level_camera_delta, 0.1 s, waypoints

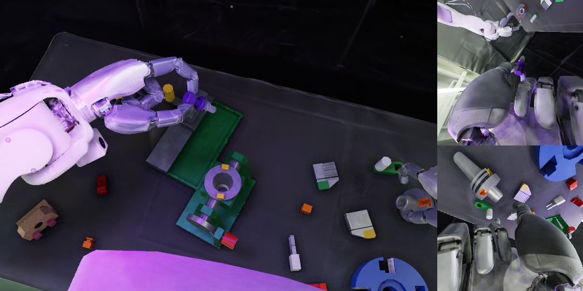R 368 691 190, -7 99 9, -12 8 -99, 50, tips -50 -63 202, -46 -122 202, -21 -75 99, -2 -79 92, 15 -87 82. L -40 469 275, 89 46 -7, 12 -8 99, 15, tips -42 85 194, -42 110 196, -20 75 102, 0 77 96, 19 83 84. Camera 796, 0 92 40, 100 0 0

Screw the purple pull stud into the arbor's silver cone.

R507510499499500498502t500499500i501501500 L500501500500500500485t500500500r500500500
